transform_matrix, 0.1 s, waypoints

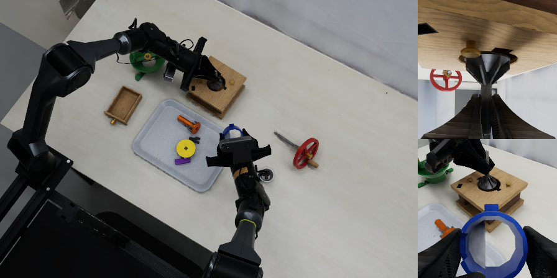R 322 -123 166, 64 61 -47, 69 -73 0, 54. L 462 25 118, 22 -84 -50, 97 25 1, 10. Camera -31 -272 1307, 26 17 -95, 54 -84 0
right matrix: 0.343 0.688 0.640 0.322 0.322 -0.726 0.608 -0.123 0.883 -0.003 -0.470 0.166; gripper: 0.054
left matrix: -0.115 0.969 0.220 0.462 0.489 0.247 -0.836 0.025 -0.865 0.012 -0.502 0.118; gripper: 0.010

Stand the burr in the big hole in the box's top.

right matrix: 0.342 0.689 0.639 0.322 0.325 -0.725 0.608 -0.123 0.882 0.000 -0.472 0.165; gripper: 0.042
left matrix: -0.110 0.971 0.212 0.463 0.480 0.239 -0.844 0.026 -0.871 0.009 -0.492 0.119; gripper: 0.000
